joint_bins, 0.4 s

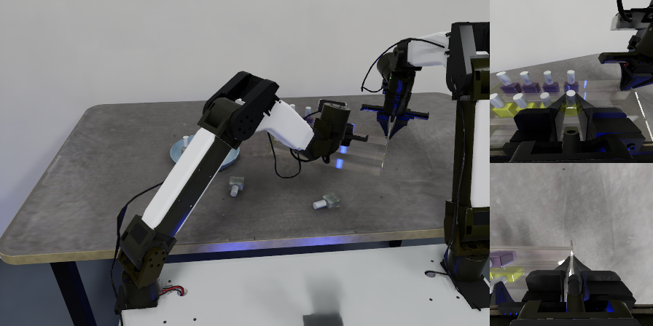R joints 1 111 91 -58 5 27, 417 -314 79, 17 -8 -98, -46 -89 0, 4. L joints -55 137 92 28 -27 -6, 438 -177 94, 86 -43 -28, -46 -89 -1, 16. Camera -478 156 581, 84 -7 -53, -9 -100 -1

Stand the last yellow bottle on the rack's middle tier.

128 128 128 128 128 128 0 128 130 127 131 128 128 2
